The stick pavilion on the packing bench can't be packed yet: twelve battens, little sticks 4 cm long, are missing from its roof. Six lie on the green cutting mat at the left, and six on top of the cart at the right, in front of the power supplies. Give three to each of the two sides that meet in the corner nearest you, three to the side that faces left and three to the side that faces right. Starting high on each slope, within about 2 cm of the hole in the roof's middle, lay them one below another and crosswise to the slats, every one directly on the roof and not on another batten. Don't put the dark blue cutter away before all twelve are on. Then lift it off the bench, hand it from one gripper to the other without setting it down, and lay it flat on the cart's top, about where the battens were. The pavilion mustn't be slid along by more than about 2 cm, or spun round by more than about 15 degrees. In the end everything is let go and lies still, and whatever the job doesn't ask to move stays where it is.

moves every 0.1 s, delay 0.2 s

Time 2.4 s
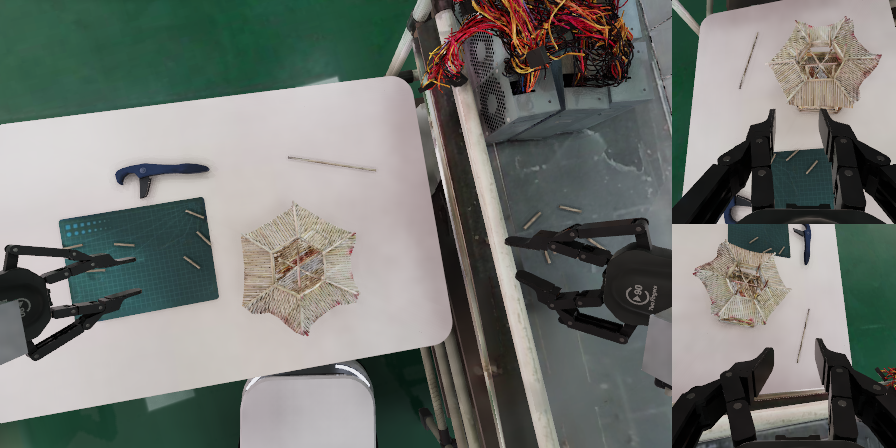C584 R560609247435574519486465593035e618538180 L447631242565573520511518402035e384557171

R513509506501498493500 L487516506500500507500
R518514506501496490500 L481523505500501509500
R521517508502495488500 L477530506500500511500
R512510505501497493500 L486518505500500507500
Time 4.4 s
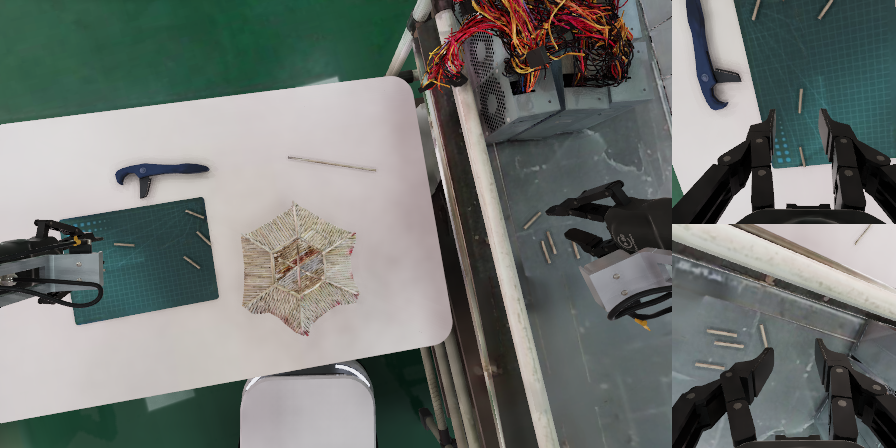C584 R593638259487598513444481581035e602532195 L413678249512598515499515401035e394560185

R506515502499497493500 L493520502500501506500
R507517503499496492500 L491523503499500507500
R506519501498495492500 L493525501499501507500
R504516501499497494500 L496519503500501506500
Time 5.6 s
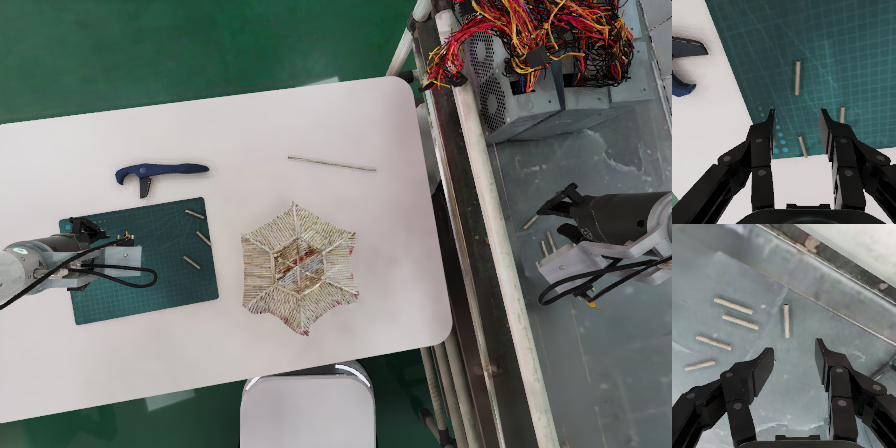C584 R598652260508599510433498574035e594535201 L406697251490599512494512401035e407569193

R501504500 L501505500
L500503499
hold
hold
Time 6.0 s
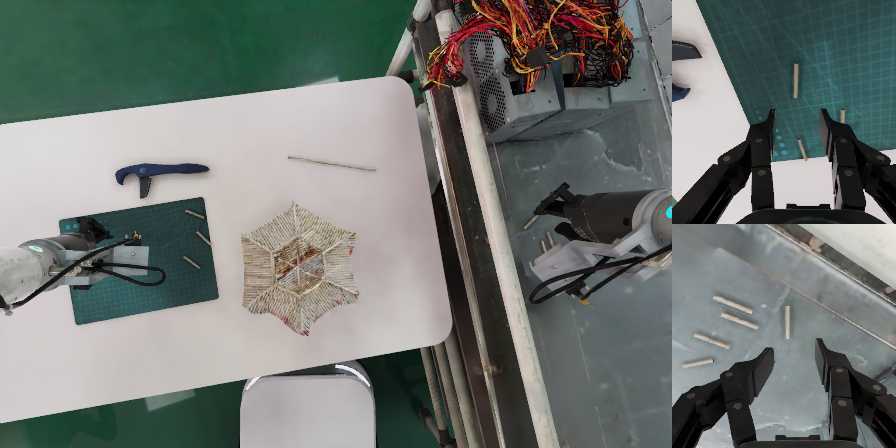C584 R599653261510599510431500573035e592536202 L406699251487599511494511401035e410570195

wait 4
L500507501500500500485
L501514502500500500485
L503519501500500500490
L505517502
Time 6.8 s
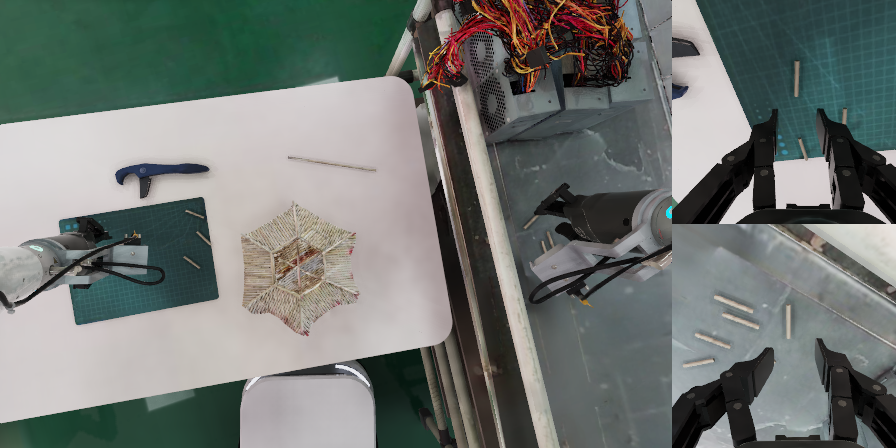C584 R599653261510599509432500573035e592536202 L405702251487598511494510401023e411572195

L504515501
L504511502
L503509501
L503507501
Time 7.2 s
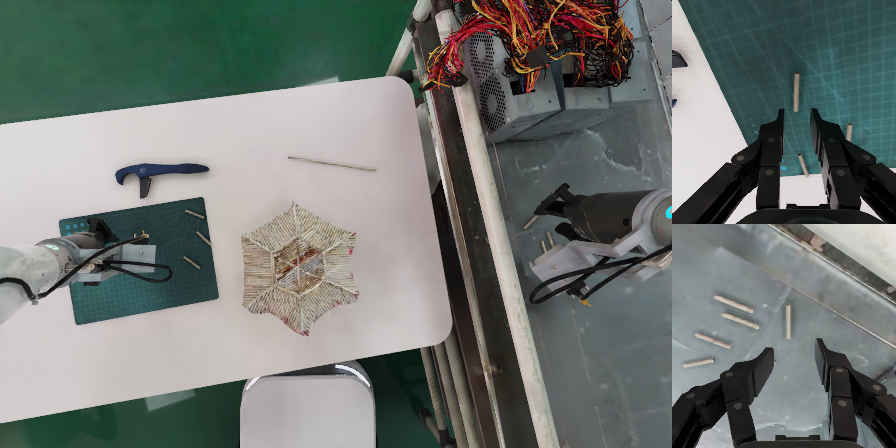C584 R599654261510599509432500573035e592536202 L405708251486598511494510401021e415576196

L503507501
L503507501
L503507501
L503506501
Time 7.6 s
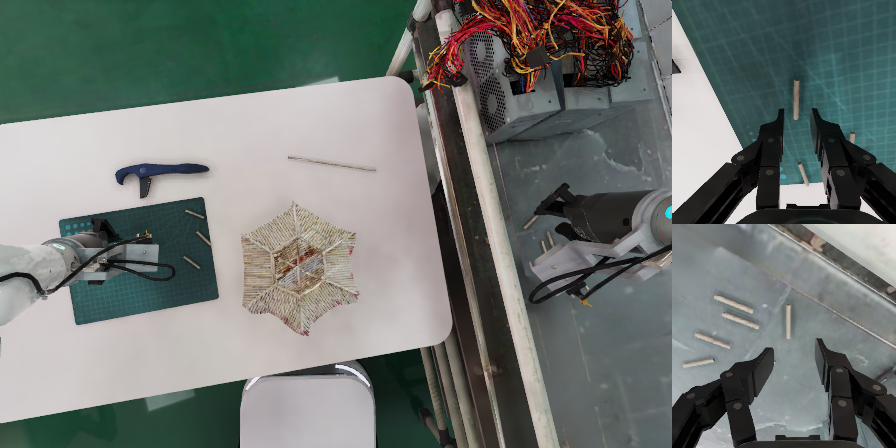C584 R599654261510599509432500573035e592536202 L406711252486598511494511401021e418578196

L503503501
L503501501
L502500501
L502500500
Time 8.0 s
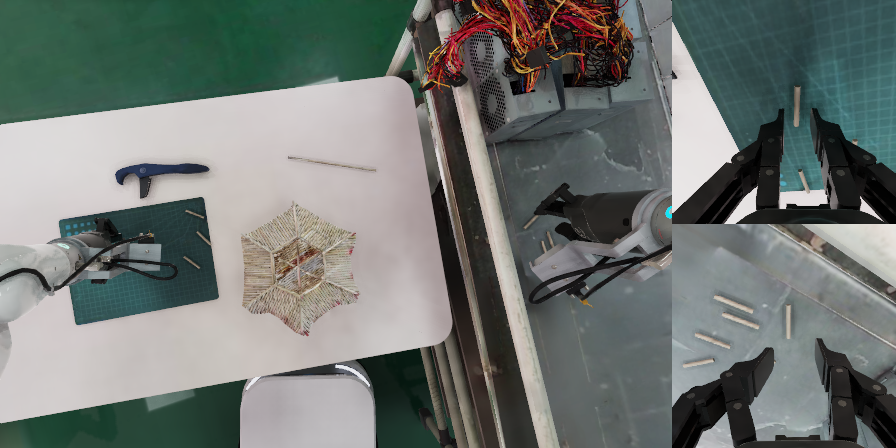C584 R599654261510599509432500573035e592536202 L406712252486598511494511401021e420579196

L503500500
L502500500
hold
hold
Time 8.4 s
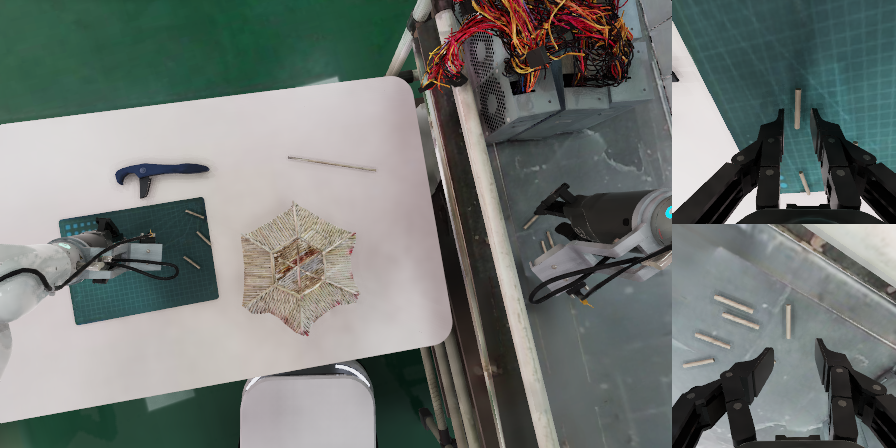C584 R599654261510599509432500573035e592536202 L406712252487598511494511401021e420580196

L500503500500500500495
L500506500500500500495
L501506500500500499495
L503504501
L502502501
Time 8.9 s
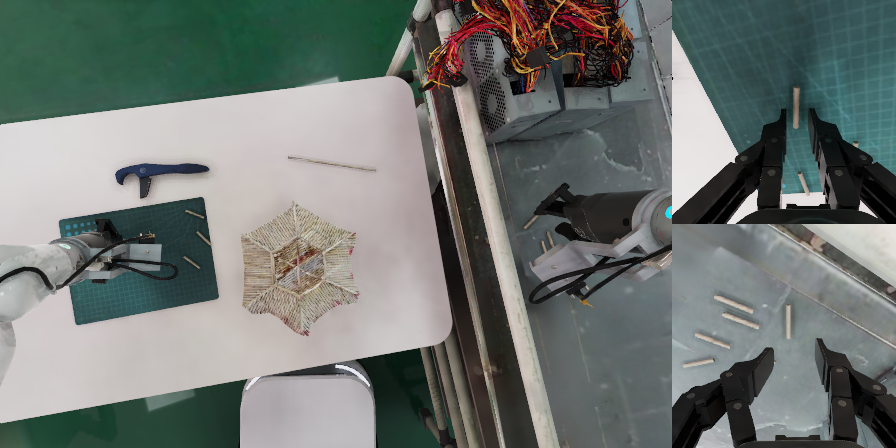C584 R599654261510599509432500573035e592536202 L406714252487598511494510401016e421580197

L503503500
L503503500500500500495
L503502500500500500495
L504501499500500500495
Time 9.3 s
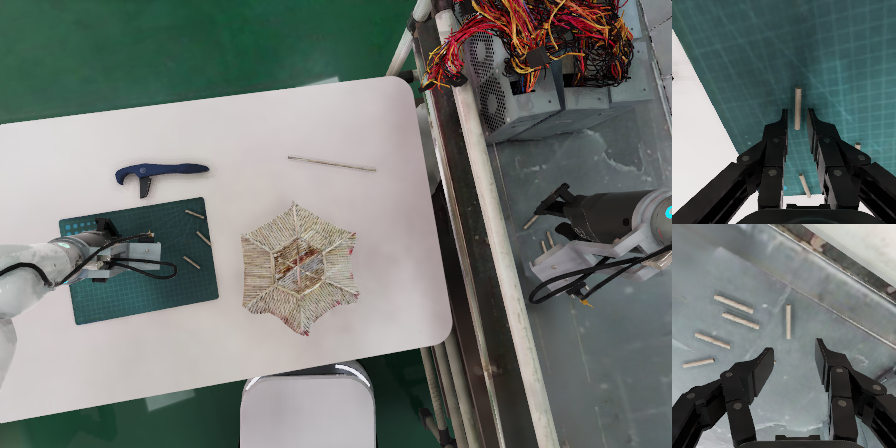C584 R599654261510599509432500573035e592536202 L405714252487598511494511401014e422581197

L504500499500500500495
L503500499500501499495
L500500499500500500495
hold
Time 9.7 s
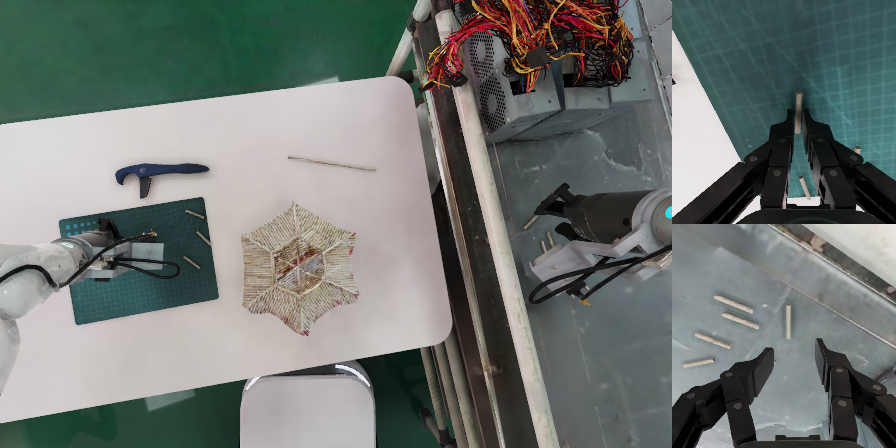C584 R599654261510599509432500573035e592536202 L406714252487598511494511401004e422581197

hold
hold
hold
R500502500500500500495 L504495500500502499509
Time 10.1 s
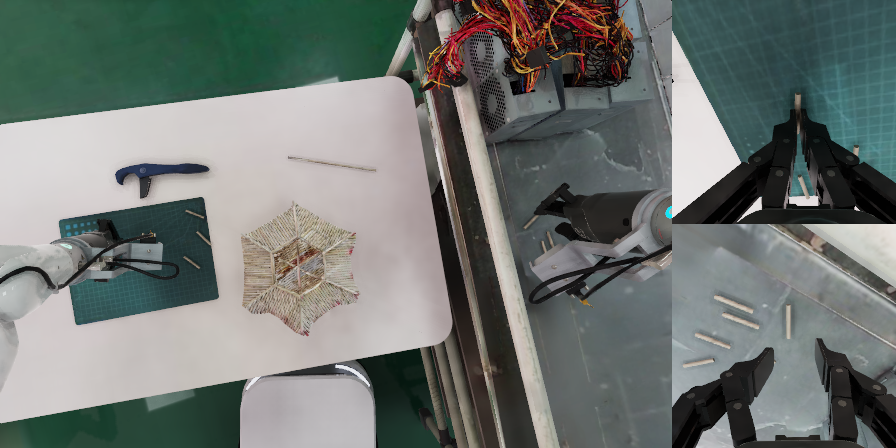C584 R599654261510599509432500573035e592536202 L406714252487598511495511401003e420580196

R500504500500500500495 L506489499
R501509500500500500495 L507477498499509500500
R502512501500500500495 L509469497497517500500
R503513501500500500495 L512466498497517500500
R503512501500500500495 L514467497498514500500
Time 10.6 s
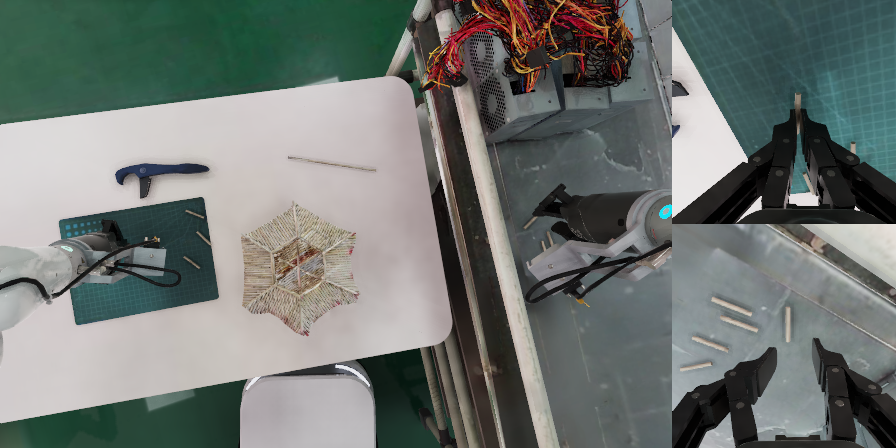C584 R599657261511599509431500573029e592538203 L411706251489599511481509402003e415575196

R501510501500500500495 L514473496499511499500
R500510502500500500495 L514474496499511499500
R500511502 L517472495498513500500
R501510501 L518475497499512500500
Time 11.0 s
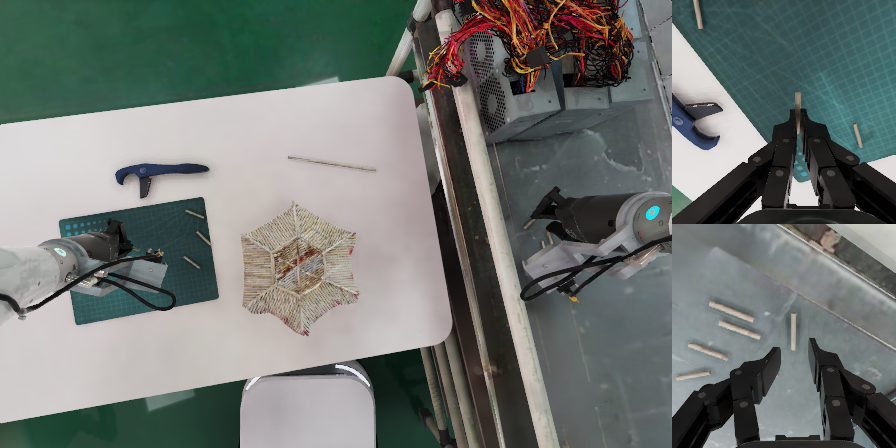C584 R600661261511599509431501573022e591541203 L417695250492599511464507407003e409567196

R500509501 L519477496499512499500
R500508502 L521476493498513500500
R499506502 L521478495499511500500
R499504502 L525480496499512499500
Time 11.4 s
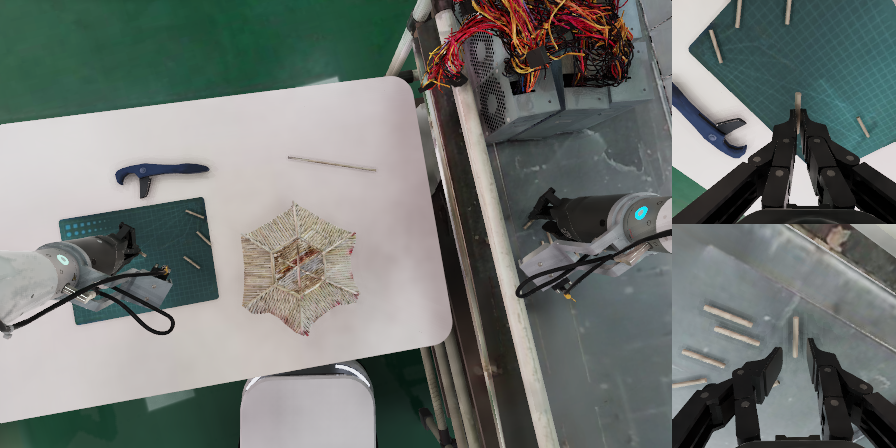C584 R601665261511599509431501573021e591544204 L426685249495599510447506415003e408562196

R499503502 L526480493499514499500
R499503501 L525482495499512499500
L527484495499512499500
L530484494500513499500
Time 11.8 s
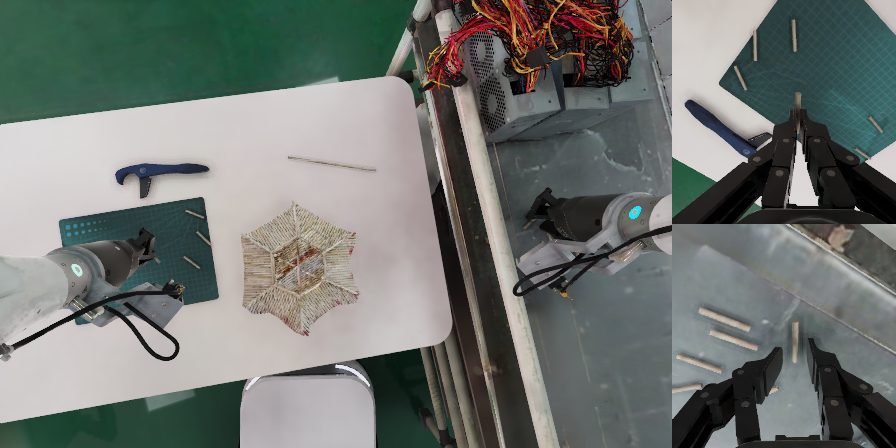C584 R601667261511599509431501573021e590545204 L436677247498600510433506426003e409557198

R498499501 L529485494500512499500
R498499501 L528487494500512499500
L531487494500514499500
L531488494499513499500
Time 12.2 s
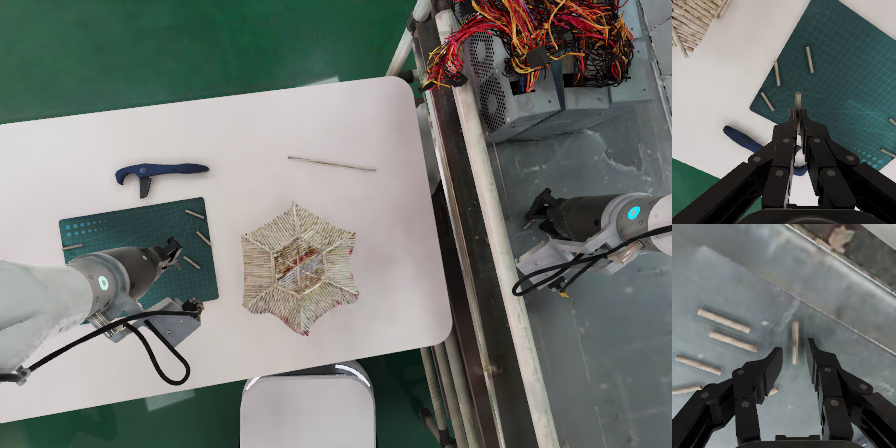C584 R601667261511599509431501573021e590546204 L447672245500600510422506438003e412555201

L531490495499512499500
L533491494500513499500
L530492494500512499500
L531495494500513499500
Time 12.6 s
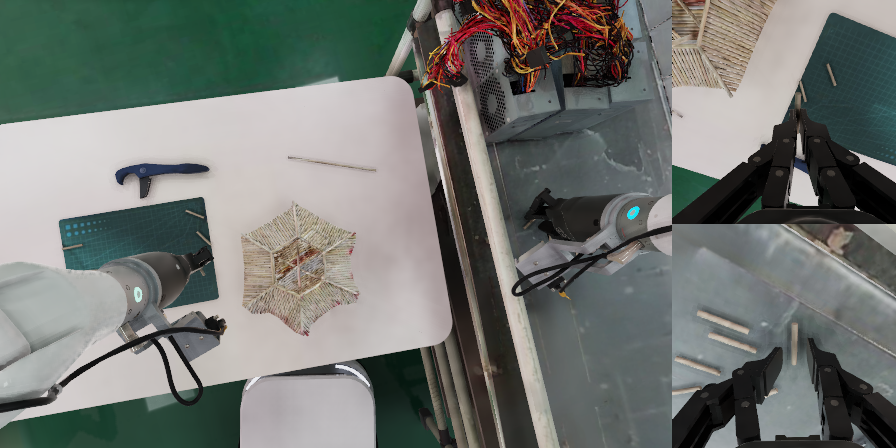C584 R601667261511599509431501573021e590545204 L460668243504600509412507454003e417553203

L532497495501513499500
L532498495501512499500
L526502497500511499500
L520506499500510499500
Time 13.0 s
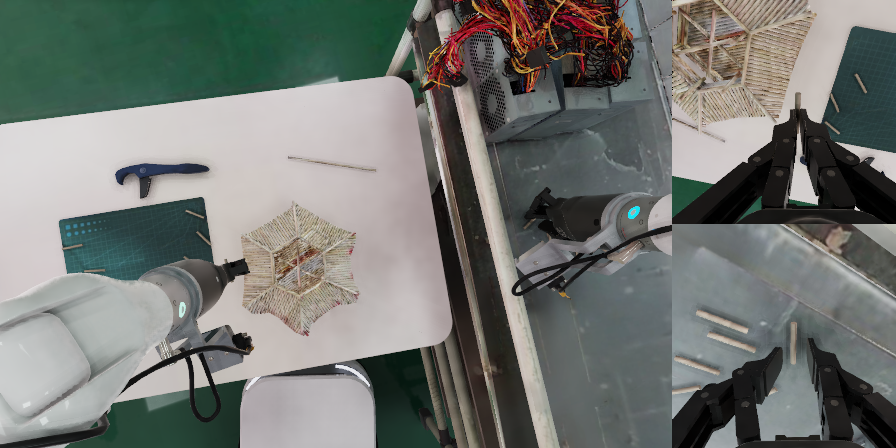C584 R601667261511599509431501573021e590545204 L472667241506599508405508470003e423553206

L516507498500507499500
L513506498501506499500
L510505500501505499500
L507503499500504500500
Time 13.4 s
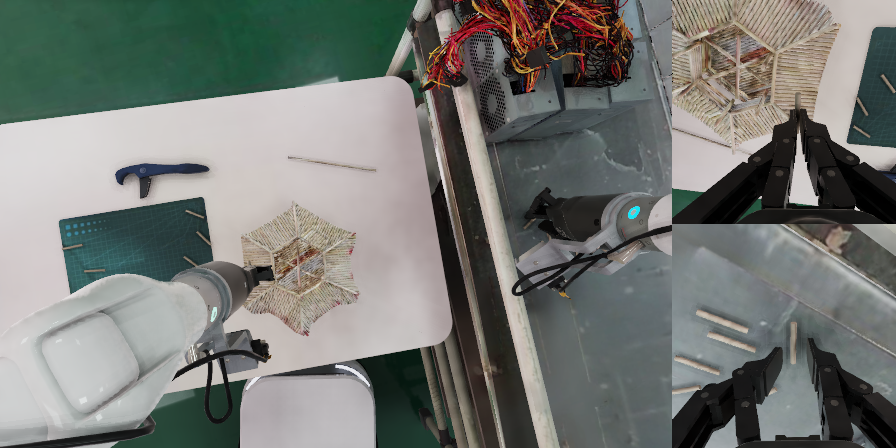C584 R601667261511599509431501573021e590545204 L479669241508599508402510481003e427554207

L505504500500504500500
L505505500500505500500
L504506500500505500500
L505506501500505499500
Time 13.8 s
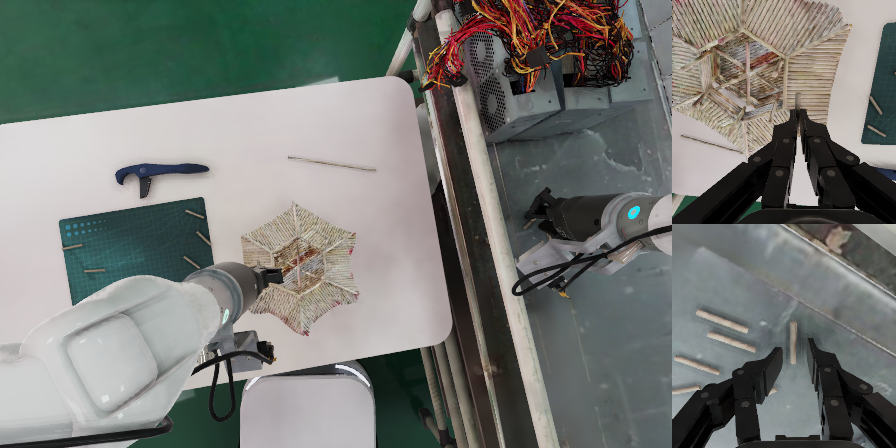C584 R601667261511599509431501573021e590545204 L481671241509599508401510488003e429555208

L503504500500503499500
L501502500
hold
hold
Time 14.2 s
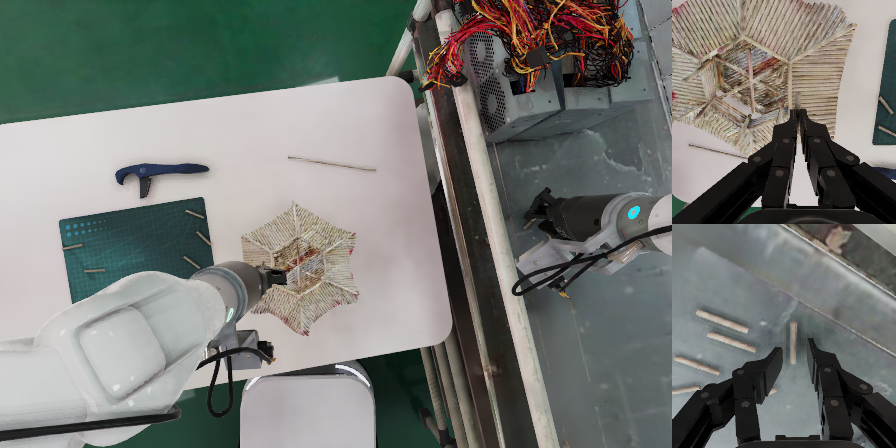C584 R601667261511599509431501573021e590545204 L483673241510599507401511492003e429557208

hold
R500501500 L500501501
R500502500 L500502501
R500502500
R501502499
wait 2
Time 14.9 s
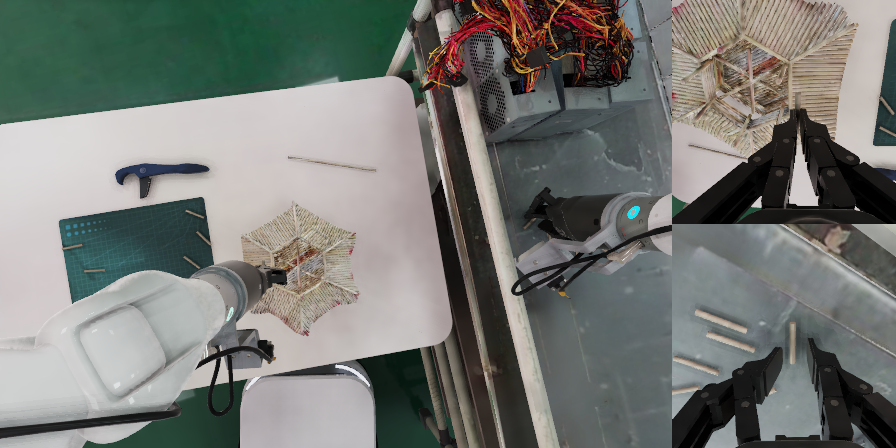C584 R601667261511599509431501573021e590546204 L483673241510599507401511492003e429558207

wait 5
R500501500500500500495 L500505500
R500501500500500500495 L500510500
R500502500500500500495 L500515499
L500516499
R500502501 L500515499
L500513500
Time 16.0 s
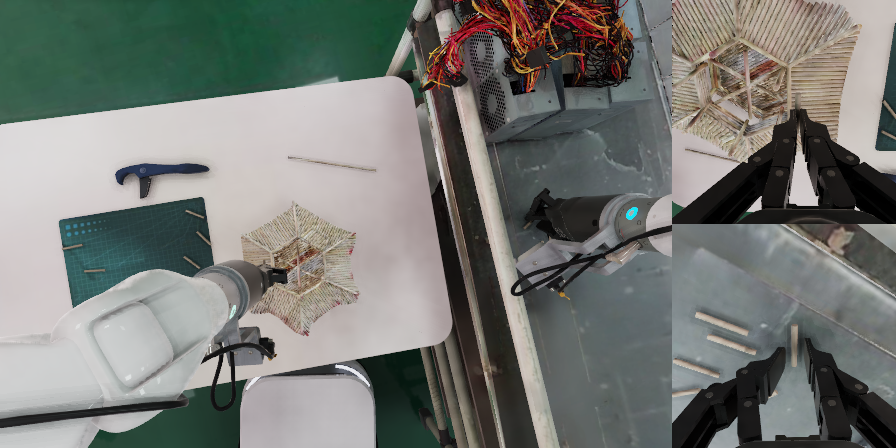C584 R601668261511599509431501573016e590546204 L483678241510599507401511492003e430560207

L501511501
R498501501 L501509500500501500500
L500506500
L500504500
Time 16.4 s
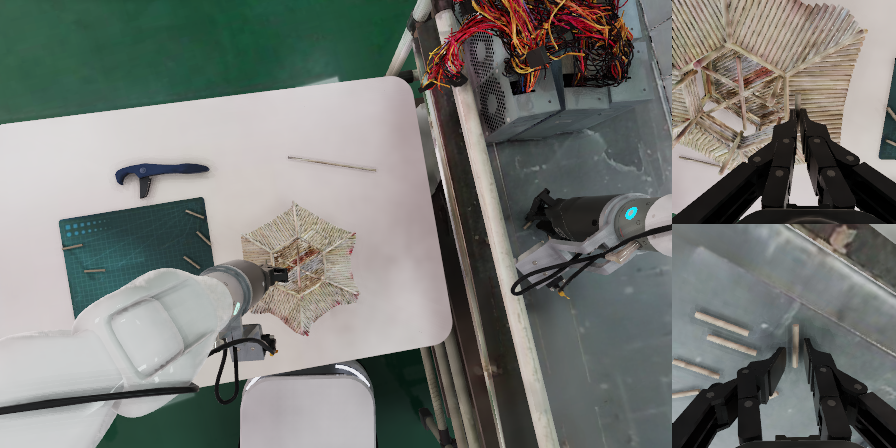C584 R601668261511599509431501573016e590547204 L483683241510599507401511493003e431563207

R499501500 L500502500
R499502500 L500502500
R499502499500500500495 L500501500500500500514
R499501499500500500495 L500500500500500500506
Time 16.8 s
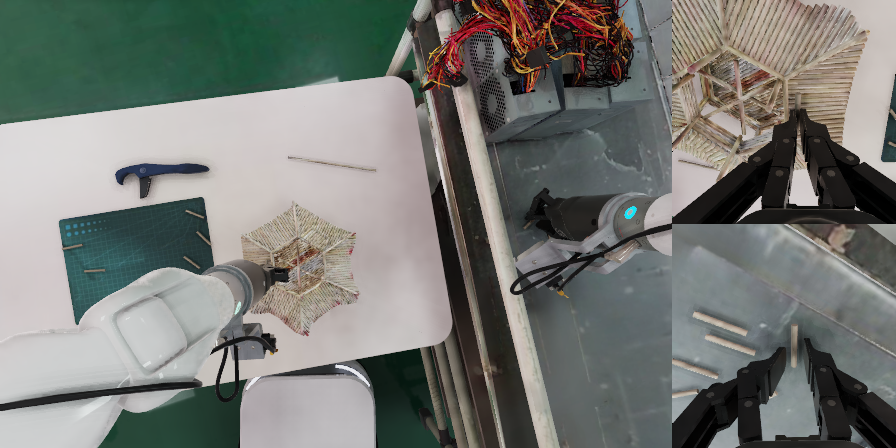C584 R601668262511599509431501573016e590547204 L483684241510599507401511493003e431564206

R499501499500500500495
R498501500500500501495
R498501500500500501495
R499501499500501500495
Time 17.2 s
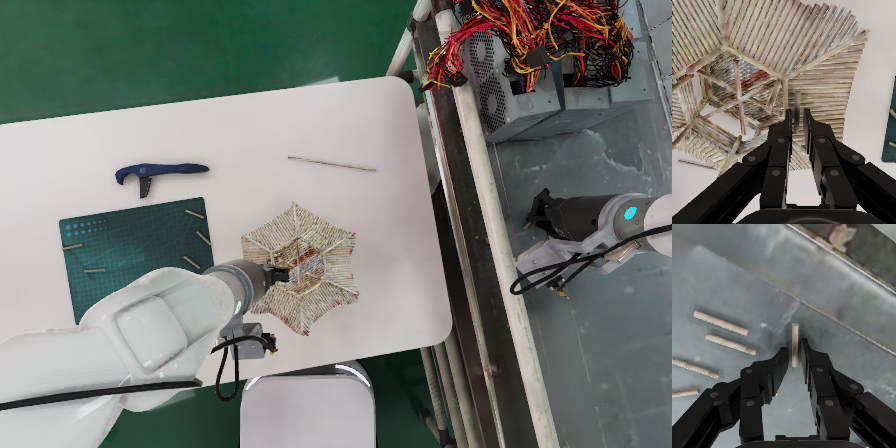C584 R601668262511599510431500573009e590546204 L483684241510599507401511493009e431564206

R499501499500500500495
hold
hold
hold
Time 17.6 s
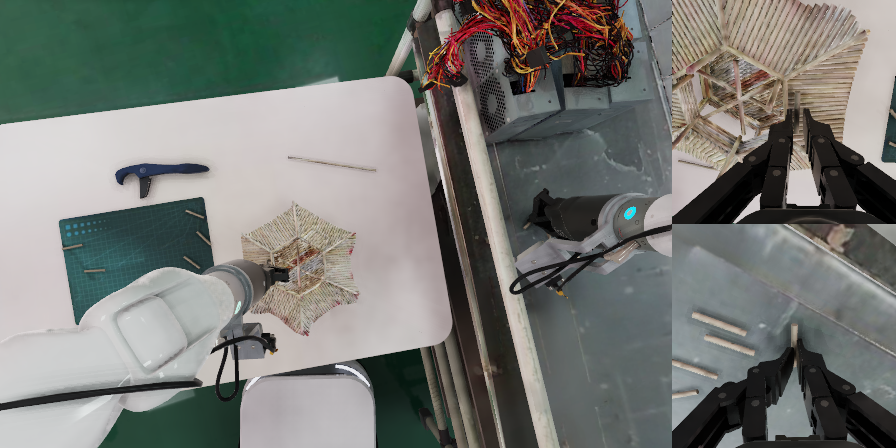C584 R601668262511599510432500573003e590546204 L483684241510599507401511493009e431564206

R499501499500500500509
R499493499500499500500 L498495500
R499485499500498501500 L497490500
R497469499500494501500 L492482501
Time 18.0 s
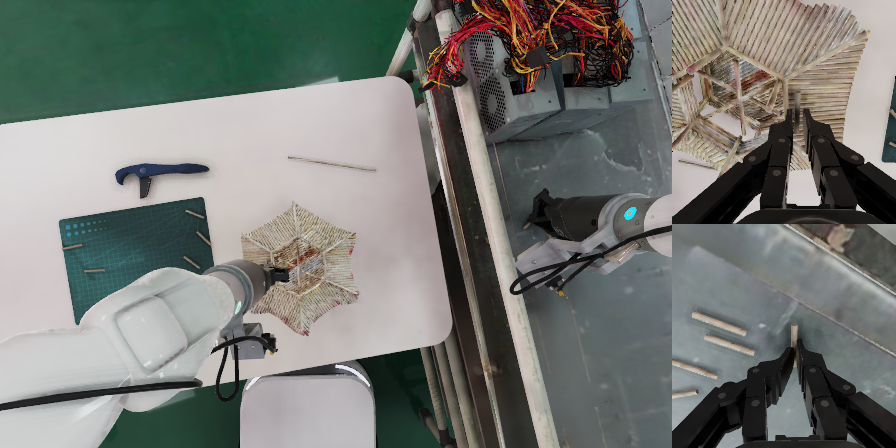C584 R600668261510599510431500572004e591545203 L483684241510599507401511494009e430563206

R495458499500491502500 L489476502
R488458499500491502500 L486476505501495500500
R484464497500493502500 L485480506501491500500
R479468495500493501500 L484482506501490501500
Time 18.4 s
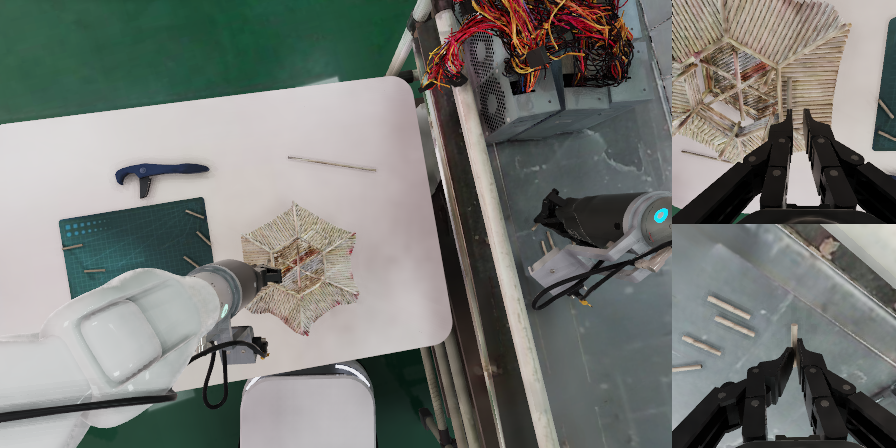C584 R598654261507599510424499565004e593538202 L479675242510599508401511491009e427559206

R487477497500496501500 L489487504500493501500
R483482497500495501500 L488493507500493500512
R475483494500494501500 L483496510501490500512e490501496
R468480494501493501500 L478495514501489500509
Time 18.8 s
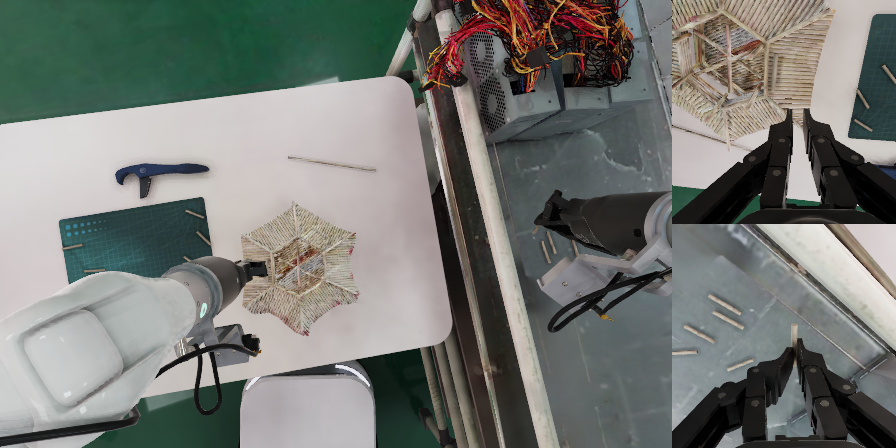C584 R591646259505599510419498558004e594530200 L475670243509599510403511480011e423555206

R479486496501495501500 L486497509500493500500
R479490495501495501500 L486503509500492500500
R472492493500494501500 L486507512501490499500
R465491494500493501500 L482510515501489499500
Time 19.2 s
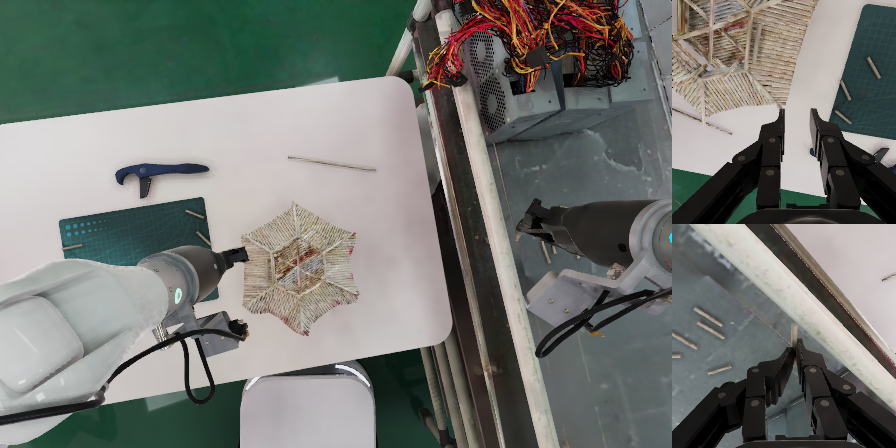C584 R580640256502599511415496552004e594526199 L468669248507599512406511468020e421555205

R475493496501495501500 L487507511501492500500
R475496495501495501500 L489508510501492500500
R471497494501494501500 L488512511501491499500
R464497494501492501500 L484515513501489499500
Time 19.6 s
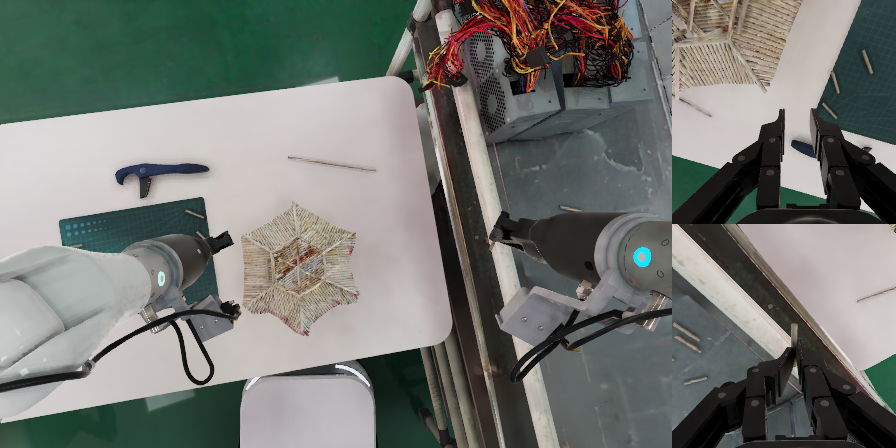C584 R568638253499599511411494545004e593523199 L463672252506599514411512456020e419557204

R475497496501495500500 L488511510501492500500
R475501496501495500500 L490511509501493500500
R471504495501494501500 L489515510501491499500
R464505494501492501500 L486518511501489499500
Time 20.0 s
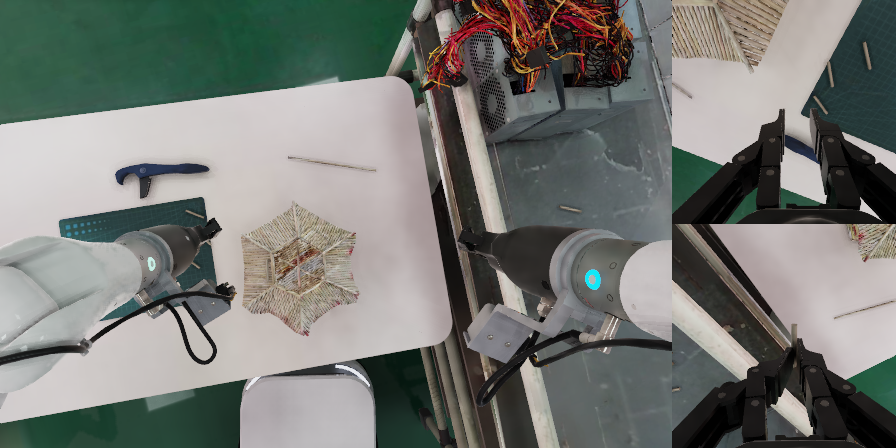C584 R557638250497599512408493538004e590522200 L458677257505599516417513446020e418560203

R476504495500494500500 L490513508501492499500
R476507495500494501500e493509507 L492513508501493499500
R472511495501494501500e493513508 L491517509502491499500
R467515492501493501500 L488520509502489499500
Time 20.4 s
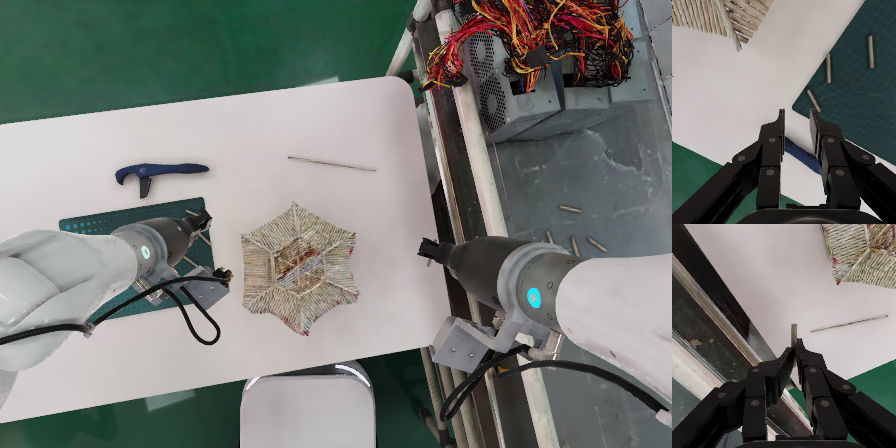C584 R545640248494599512405491530004e586523202 L453683260505598518425515436020e419564202

R476510495500495500500 L493514506501493500500
R479513496500495501500 L492515506501492500500
R476518497501494501500 L494518508501491499500
R471523494501493501500 L490523506501490498500
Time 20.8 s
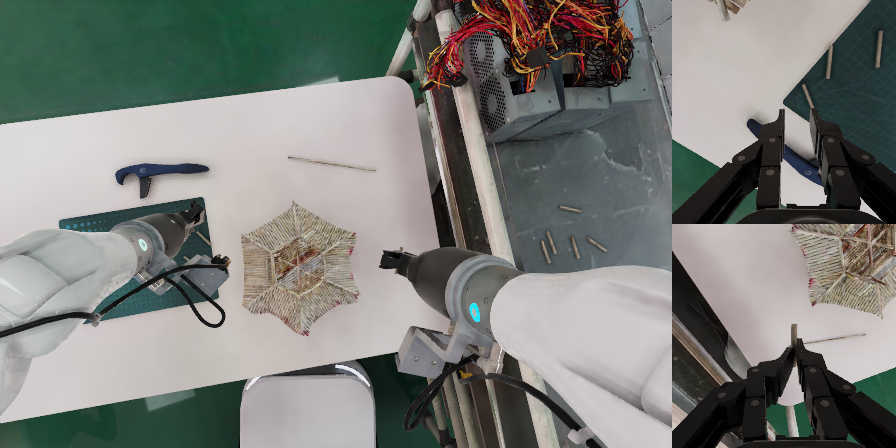C584 R534646246492599512403490522004e582527205 L450689263503598521434518427020e419568201

R480516496501494500500 L494515505501493499500
R484519497501494500500e493519506 L495516504501493499500
R483525498501494500500e493524506 L495519507502491499500
R478531494500493501500 L493523505502489498500
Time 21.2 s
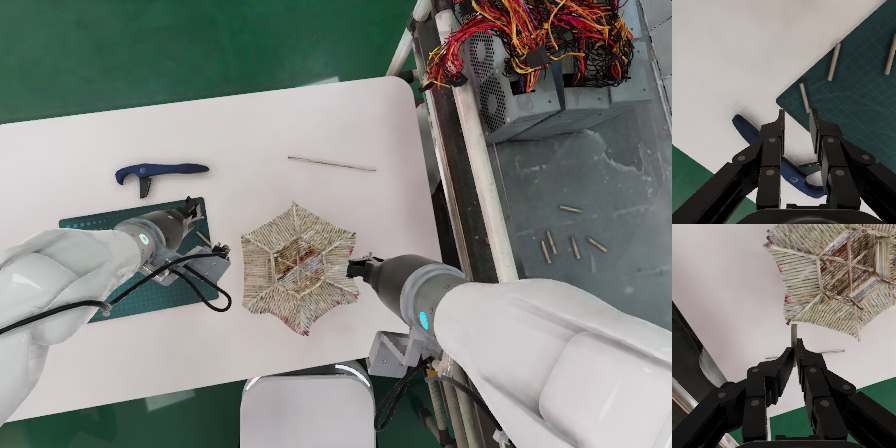C584 R525653245490599513402488514004e578532207 L447696265502597523443520420020e421572200

R484521497501495501500 L496516503501493499500
R489518500501496501500 L496515503501493499500
R492519500501495500500 L497515505501493499500
R492520499501495500500 L496516502501493499500
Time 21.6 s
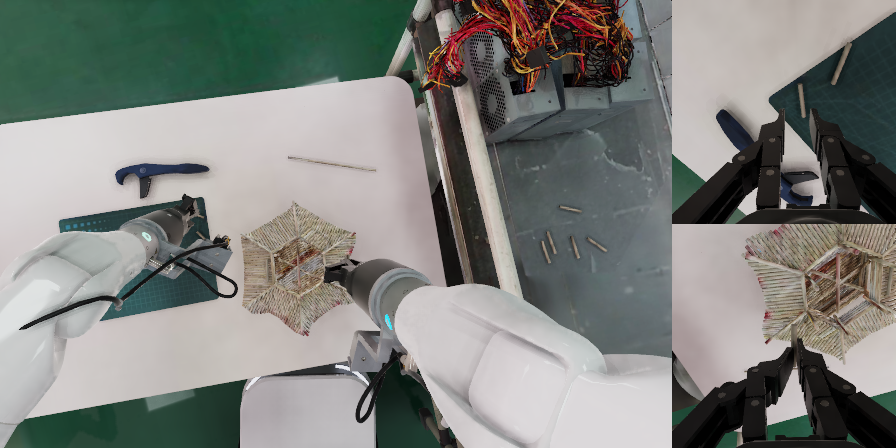C584 R518662243487598513401486506004e575540209 L445703267501597525454522414020e423577199

R494516499501496500500e499518501 L498512502501494499500
R496513500e500517500 L499510502501495499500
R497509500500498500500 L499507502501497499500
R498507501501498500500 L499506501
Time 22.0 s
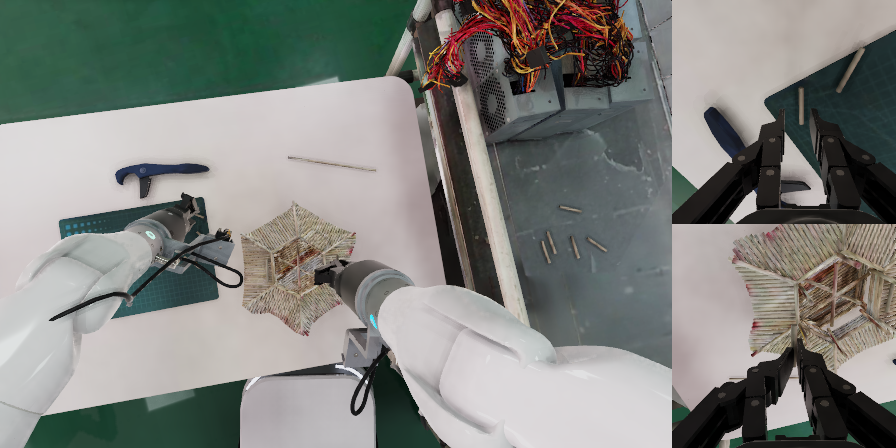C584 R515669242486598513401485501004e574546210 L443708268499597526462524411020e426580198

R498506501501498501500 L498506501
R498507500501497500500 L499506501500499500500
R501507501501498500500 L501506501
R499507501501497500500e501511499 L500506501
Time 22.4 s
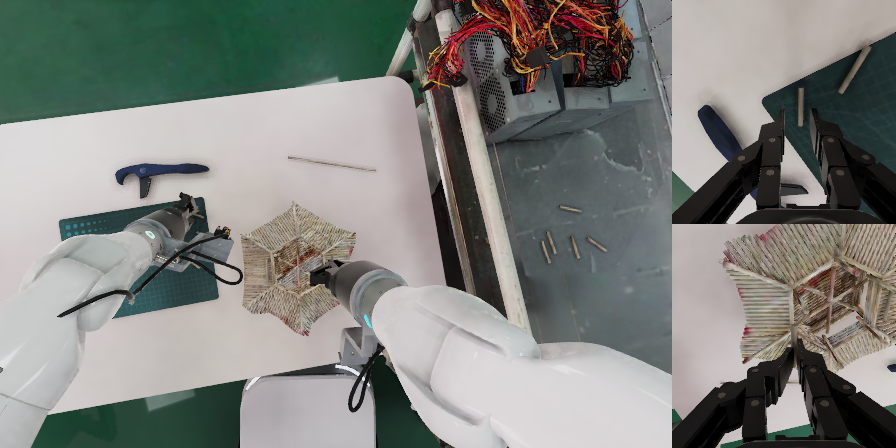C584 R514672242484598513401485497004e574549210 L442710268499596526463524410020e427581198

R501505500e502510499 L500504500
R502503500 L500502499
R503500502
R502500502
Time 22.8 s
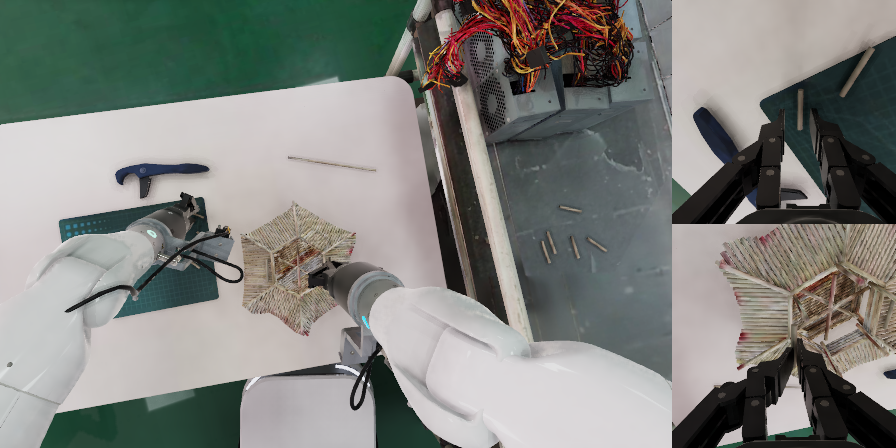C584 R513674242484598513401484494004e574552209 L442712269499596526463524410020e428582198

R502499502
R502499501
R502500501
R502500501
R502499501
R502499501
R502499501
R502499501
R502499501
R501499502
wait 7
R500506500 L500501501500499500495
R500511500 L499502501500499500495
R500516498 L500502500500500500495
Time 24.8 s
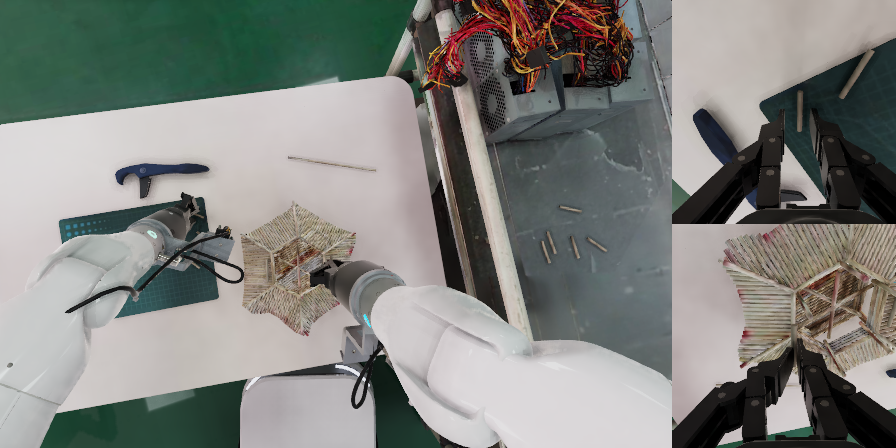C584 R513674243484598514401485494004e574553209 L442712269499596526464524410019e428583198

R501519497 L500503500
R501518498 L500503500
R501516498 L501503500
R500513498e500515497 L502502500500499499500
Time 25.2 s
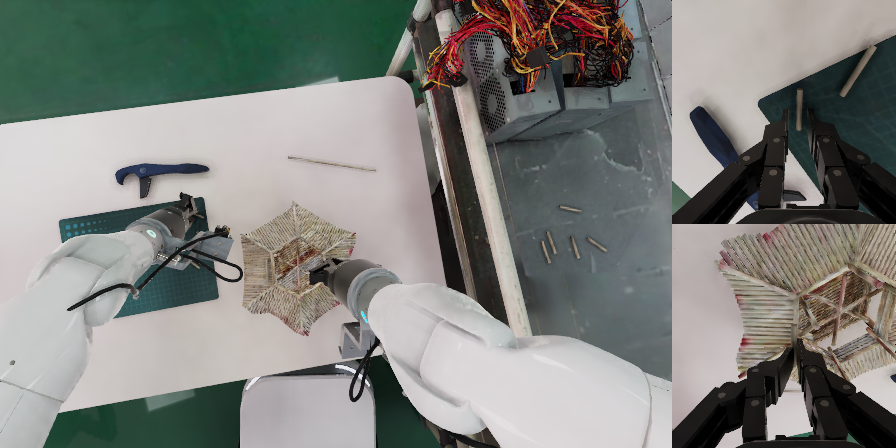C584 R513680243484598514401485494004e573557209 L441713269499596526464524410015e429583198

R500511498e500515497 L502502500
R500508498 L501502499
R502506499 L501502498
R500504498 L501503497
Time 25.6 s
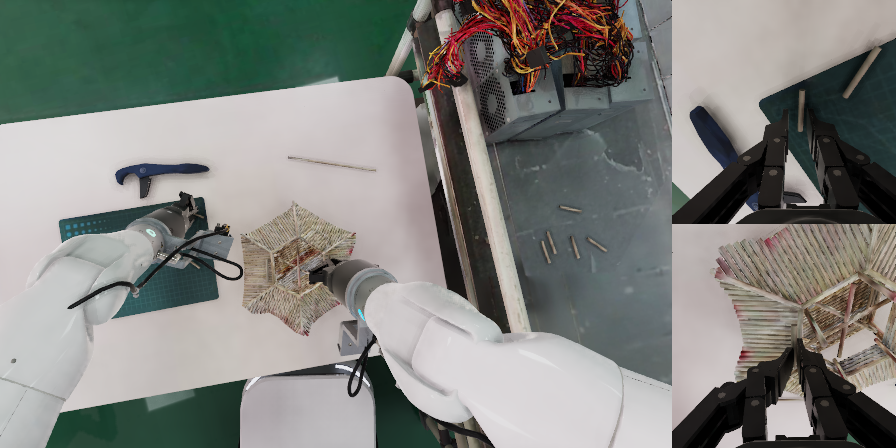C584 R513684243484598514401485494004e573561208 L441713269500596527465525410015e430583198

R500503498 L501503497
R500502499499500500514 L501503497499500500495
R500502499499500500506 L501503497499500500495
R499502498 L501503497499500500495
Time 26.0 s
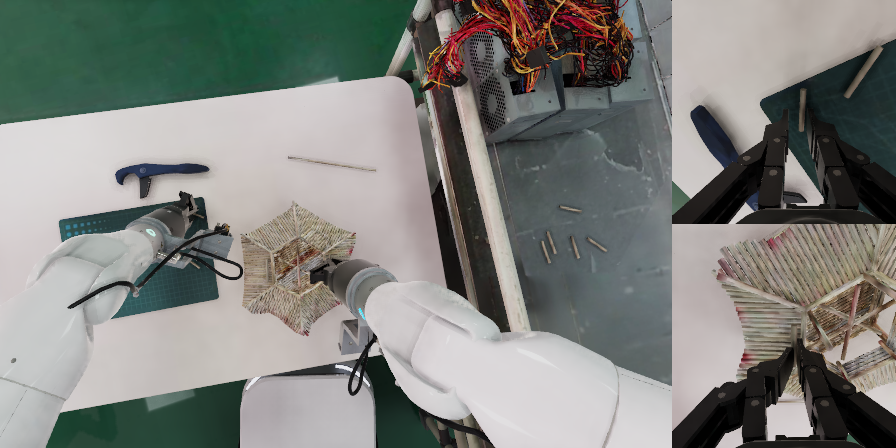C584 R514685243484598514401485494006e573561208 L441713270500596527465525410013e430583198

R499502497 L501502497500501500495
R500501498 L501501497500500500495
R500501498 L500501498
R500501498
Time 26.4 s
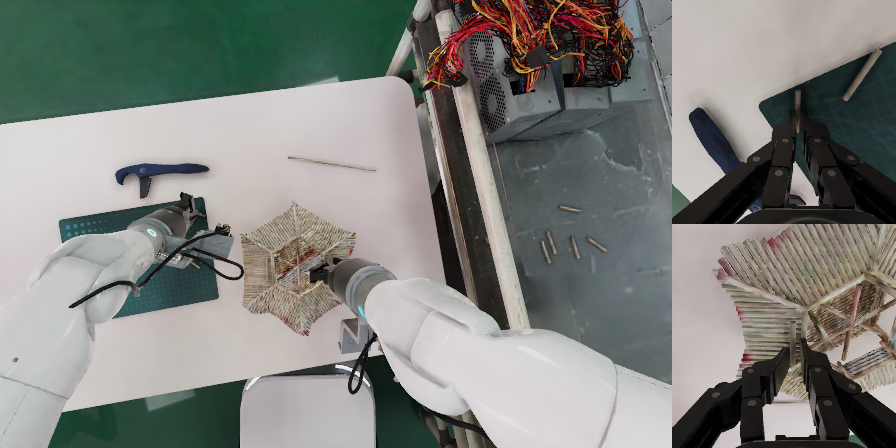C584 R514685243484598513401485494010e573562208 L442714269500596527465525410003e430584198

R500501498
R500501498 L499500498
R502494498 L500496498499500501509
R504486499 L500492497
